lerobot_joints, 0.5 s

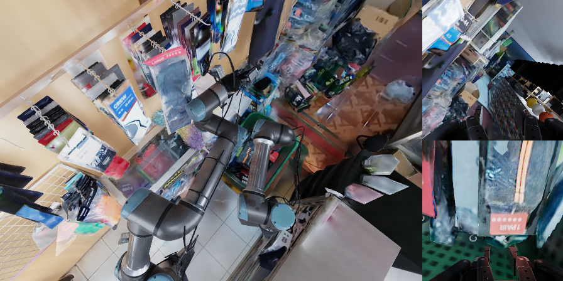R joints 47 1 77 -182 -100 7, 550 -692 -443, 6 -28 -96, 78 61 -13, 31. L joints 35 -51 54 -180 -111 -222, 562 -421 565, 25 -97 -6, -69 -22 69, 51. Camera 139 -9 1252, 31 -16 -94, -47 -88 0
{"right_j1.pos": 47.3, "right_j2.pos": 0.7, "right_j3.pos": 77.2, "right_j4.pos": -181.7, "right_j5.pos": -100.1, "right_j6.pos": 7.5, "right_grip.pos": 36, "left_j1.pos": 34.9, "left_j2.pos": -50.9, "left_j3.pos": 54.4, "left_j4.pos": -180.1, "left_j5.pos": -110.7, "left_j6.pos": -222.1, "left_grip.pos": 58}

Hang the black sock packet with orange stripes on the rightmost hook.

{"right_j1.pos": 51.5, "right_j2.pos": 6.3, "right_j3.pos": 71.7, "right_j4.pos": -185.9, "right_j5.pos": -105.9, "right_j6.pos": 16.3, "right_grip.pos": 37, "left_j1.pos": 34.9, "left_j2.pos": -50.9, "left_j3.pos": 54.4, "left_j4.pos": -180.1, "left_j5.pos": -110.7, "left_j6.pos": -222.1, "left_grip.pos": 57}
